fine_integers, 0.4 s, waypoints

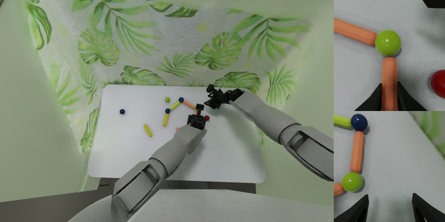R 621 -179 66, 33 53 -78, 85 -53 0, 55. L 521 -108 19, 59 -14 -79, -22 -98 1, 18. Base. Head 0 66. Camera 159 63 984, 39 1 -92, 0 -100 -1
62057,-17913,6621,-23540,-13049,-8247,5453,52052,-10789,1869,28874,-3152,9797,1831,0,0,0,7,11534

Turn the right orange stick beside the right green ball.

60828,-17147,7486,-23134,-13294,-8396,5524,52062,-10795,1875,28868,-3158,9794,4156,-2,1,1,0,11546
